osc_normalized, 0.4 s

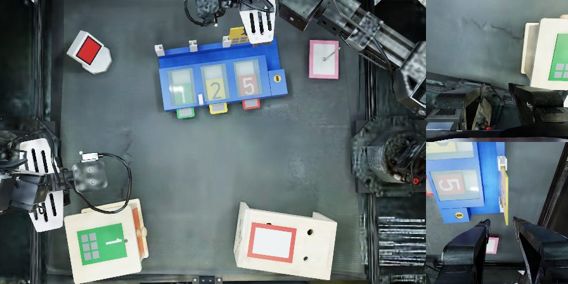R 284 -101 167, 1 -3 -100, 99 11 1, 27. L -46 283 205, -1 0 -100, -98 -20 0, 29. Camera -1 1 853, 5 -2 -100, 0 -100 2

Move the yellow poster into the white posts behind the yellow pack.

[0.014, 0.025, -0.052, -0.001, 0.031, 0.004, 0.12, 0.000, 0.000, 0.000, 0.000, 0.000, 0.000, 0.06]
